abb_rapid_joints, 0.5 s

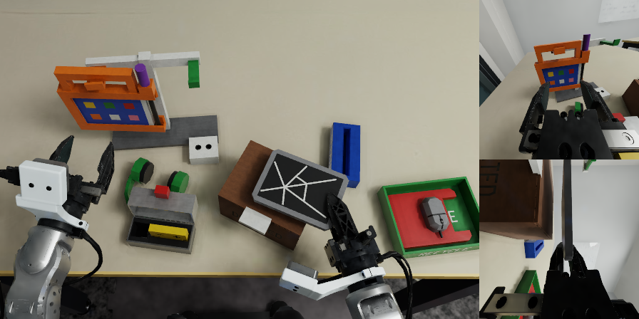R joints 11 -45 27 -29 -56 21 -7, 298 -148 114, 97 25 -1, 1 1 100, 8. L joints -6 31 8 -18 -31 23 -8, 371 204 159, 98 -18 0, -18 -98 -3, 55. Camera 78 -9 677, 46 -1 -89, -1 -100 0
T_ROB_R: MoveAbsJ [11.1,-45.5,26.9,-29.5,-55.5,20.8,-6.9], vmax, fine, tool0;
T_ROB_R: g_MoveTo 8.0;
T_ROB_L: MoveAbsJ [-6.4,31.3,8.0,-17.8,-30.7,23.0,-7.9], vmax, fine, tool0;
T_ROB_L: g_MoveTo 55.2;

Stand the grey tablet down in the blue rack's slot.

T_ROB_R: MoveAbsJ [-25.7,-67.9,21.6,-29.9,-41.5,15.6,42.3], vmax, fine, tool0;
T_ROB_R: g_MoveTo 0.0;
T_ROB_L: MoveAbsJ [7.3,31.6,-4.5,-17.2,-26.7,-0.8,-37.1], vmax, fine, tool0;
T_ROB_L: g_MoveTo 56.3;
